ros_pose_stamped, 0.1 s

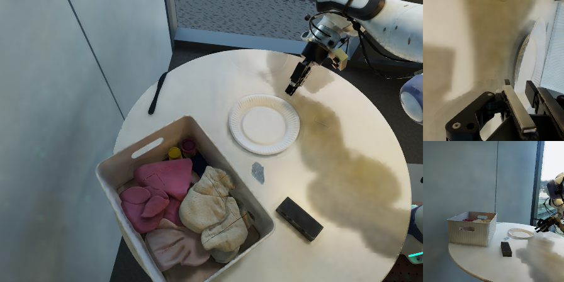R 415 -389 41, 46 68 -57, 34 46 82, 28. Camera 629 255 865, 4 -46 -88, -100 -8 0
pose: {position: {x: 0.4149, y: -0.3893, z: 0.0406}, orientation: {x: 0.269, y: 0.844, z: 0.446, w: 0.130}}
gripper: {position: 0.0277}

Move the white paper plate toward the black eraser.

pose: {position: {x: 0.4169, y: -0.3891, z: 0.0438}, orientation: {x: 0.264, y: 0.843, z: 0.448, w: 0.138}}
gripper: {position: 0.0275}
